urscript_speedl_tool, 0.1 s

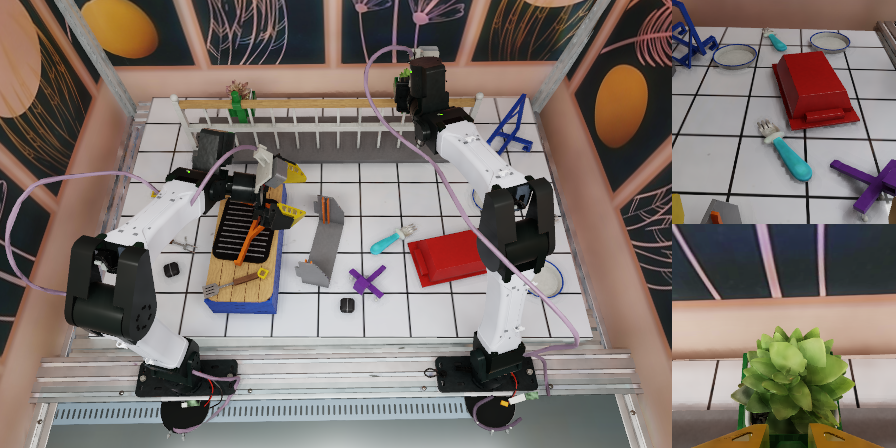R 171 711 746, -1 43 90, 100 1 0, 15. L -74 735 469, 96 29 1, 2 -1 -100, 73. Camera 945, 0 88 48, 100 0 0

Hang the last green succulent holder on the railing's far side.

speedl(in_tool([-0.026, -0.004, 0.008, 0.00, -0.03, -0.01]), a=5) # right
rq_move(254) # right
speedl(in_tool([0.000, 0.000, 0.000, 0.00, 0.00, 0.00]), a=5) # left
rq_move(51) # left
